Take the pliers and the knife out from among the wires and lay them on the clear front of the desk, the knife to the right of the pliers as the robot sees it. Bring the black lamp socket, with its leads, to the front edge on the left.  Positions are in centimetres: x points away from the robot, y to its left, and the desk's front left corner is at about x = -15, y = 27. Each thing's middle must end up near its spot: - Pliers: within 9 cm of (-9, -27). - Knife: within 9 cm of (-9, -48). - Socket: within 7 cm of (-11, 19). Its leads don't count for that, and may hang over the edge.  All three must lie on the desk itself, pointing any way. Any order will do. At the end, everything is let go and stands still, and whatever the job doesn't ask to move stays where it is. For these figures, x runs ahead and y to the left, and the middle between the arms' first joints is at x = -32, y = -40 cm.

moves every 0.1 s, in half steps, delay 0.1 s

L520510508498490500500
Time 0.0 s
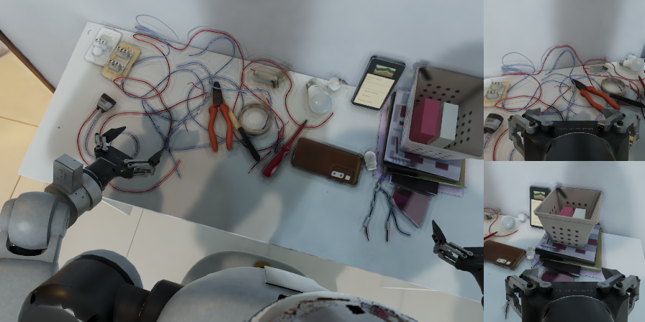C574 R612705279500557582600499500102e568668139 L449706324543556571586498450102e411660180

L539522518494482501500
L578528528492474500492e518558535
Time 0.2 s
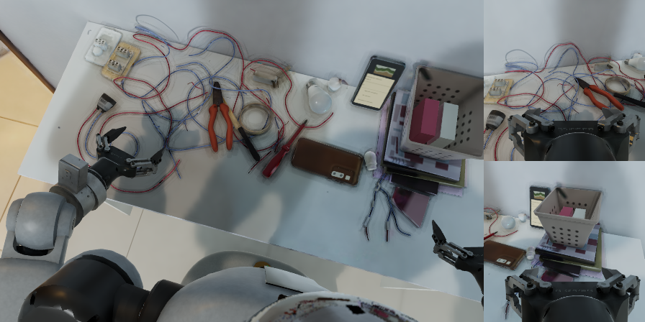C574 R612705279500557582600499500102e568668139 L450708325538558572589498455102e412662181

L592536538490466502492e465552577
L612540536488464502489
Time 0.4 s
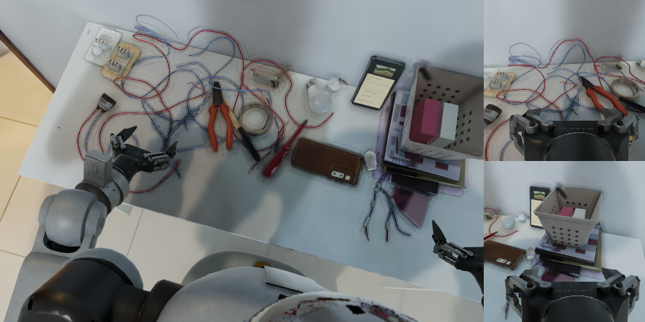C574 R612705279500557582600499500102e568668139 L456712329529560575594498466098e413668185

L612552537485458505493e461598682
L620562538483454506490e516630711
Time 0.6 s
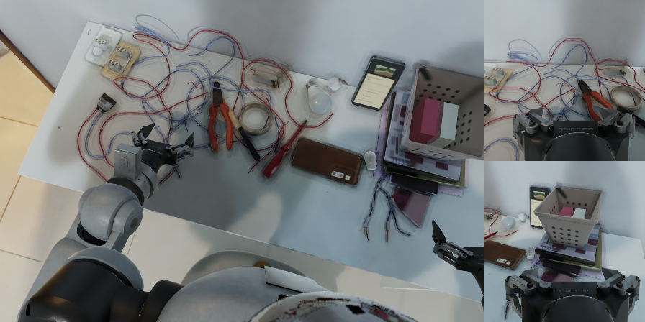C574 R612705279500557582600499500102e568668139 L464714333520562576597497477092e408673195

L629572538479452508493e600654702
L617564532480458510493e634636668
